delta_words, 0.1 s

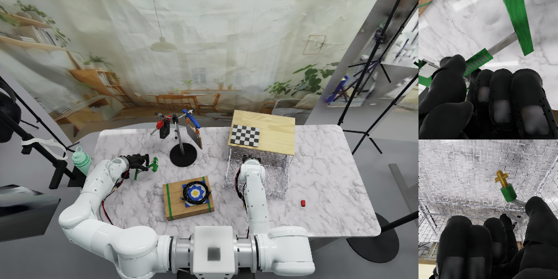R 152 1151 585, -50 86 11, -58 -23 -78, 31, tips -1 -122 194, 17 -153 191, 11 -119 114, 15 -111 103, 21 -115 96. L -374 1177 614, 61 77 -19, -12 33 94, 18, tips -24 142 198, -17 157 198, -11 118 119, -7 115 105, 2 117 92. Camera 1290, -2 83 56, 100 3 0

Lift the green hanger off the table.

R up 13 tipaway 2 ccw 4 tipleft 3 close 13t500500500i500500500 L right 22 up 11 near 1 tipnear 1 cw 2 tipright 5 close 18t500500500i500500500
